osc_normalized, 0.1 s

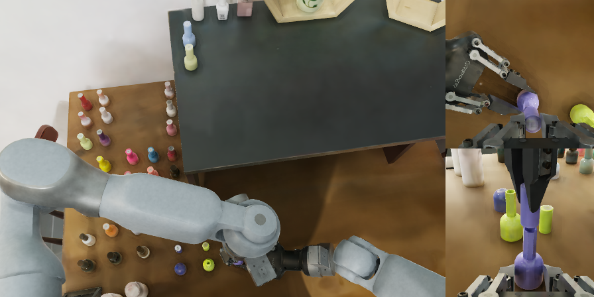R 237 -82 19, 20 87 -46, 97 -23 0, 29. L 235 -77 98, -1 0 -100, -31 95 0, 16. Camera 114 -19 995, 42 -6 -91, -14 -99 0

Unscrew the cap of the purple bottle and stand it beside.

[0.000, 0.000, 0.000, 0.000, 0.000, 0.000, 1.00, -0.004, 0.006, -0.010, 0.001, 0.004, -0.001, 1.00]
